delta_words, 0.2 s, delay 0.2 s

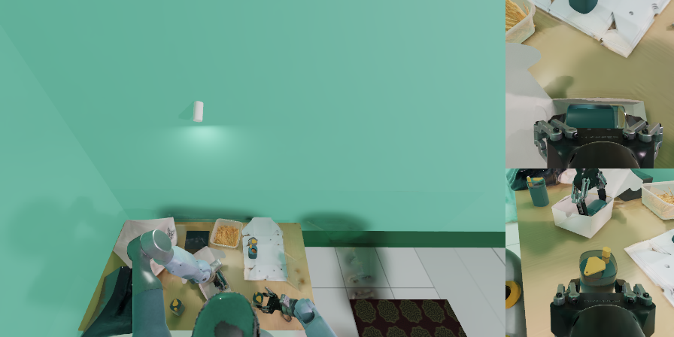R 61 1388 359, -70 65 31, 40 0 92, 56. L -150 1399 459, 24 96 17, 58 0 -81, 99. Camera 1427, 2 72 70, 100 -2 0

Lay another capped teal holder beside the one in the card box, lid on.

R close 41 L left 1 up 2 away 1 tipaway 0 open 2
